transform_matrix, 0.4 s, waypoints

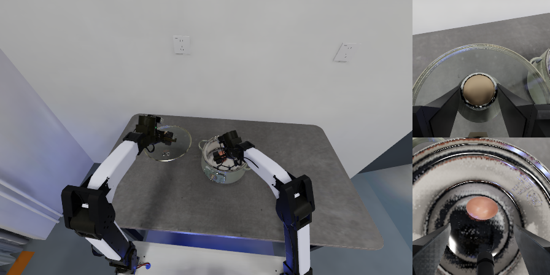R 482 -51 121, 52 17 -83, 44 -89 9, 81. L 481 248 234, 74 -16 -66, -21 -98 0, 45. Camera -60 17 828, 68 5 -73, 9 -100 2
right matrix: 0.729 0.442 0.523 0.482 0.417 -0.892 0.172 -0.051 0.543 0.093 -0.834 0.121; gripper: 0.081
left matrix: 0.640 -0.215 0.738 0.481 -0.143 -0.977 -0.160 0.248 0.755 -0.003 -0.656 0.234; gripper: 0.045

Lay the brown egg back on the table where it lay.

right matrix: 0.726 0.448 0.522 0.519 0.422 -0.889 0.176 -0.037 0.543 0.092 -0.834 0.066
left matrix: 0.642 -0.216 0.736 0.481 -0.143 -0.976 -0.162 0.247 0.754 -0.002 -0.657 0.233; gripper: 0.000
